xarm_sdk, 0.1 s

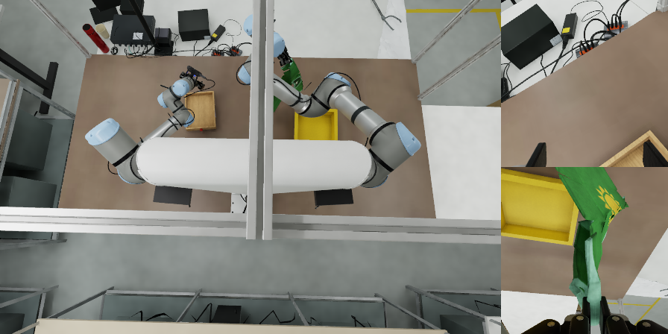R 584 -172 568, 8 -61 -79, 99 12 0, 11. L 675 366 242, 66 -5 -75, -40 -86 -30, 87. Camera -196 13 1655, 21 0 -98, 1 -100 0
right.set_servo_cartesian([584.0, -171.7, 568.0, -180.0, 38.0, 97.1])
right.set_gripper_position(111)
left.set_servo_cartesian([675.3, 366.1, 241.7, -158.1, -36.5, -38.5])
left.set_gripper_position(846)

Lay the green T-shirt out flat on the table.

right.set_gripper_position(0)
left.set_servo_cartesian([611.6, 228.8, 248.6, -170.0, -40.7, -39.8])
